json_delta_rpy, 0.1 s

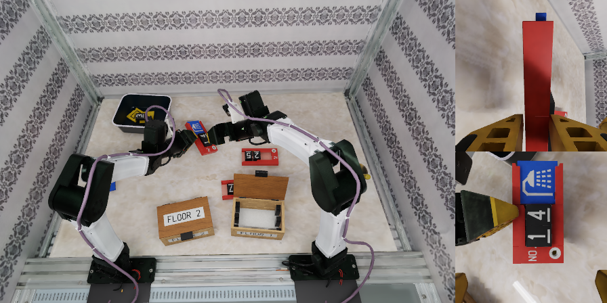R 394 -3 158, 29 71 -65, 55 -68 -49, 90. L 423 101 104, 64 -60 -48, 8 -56 82, 16. Camera -167 -41 893, 56 2 -83, -1 -100 -3

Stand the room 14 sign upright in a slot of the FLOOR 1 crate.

{"right": {"position": {"x": 0.8, "y": 1.7, "z": -1.0}, "rotation": {"roll": 0.0, "pitch": -0.2, "yaw": 0.1}}, "left": {"position": {"x": 2.2, "y": -1.2, "z": 1.9}, "rotation": {"roll": 0.1, "pitch": -0.2, "yaw": -0.1}, "grip": 0.00}}
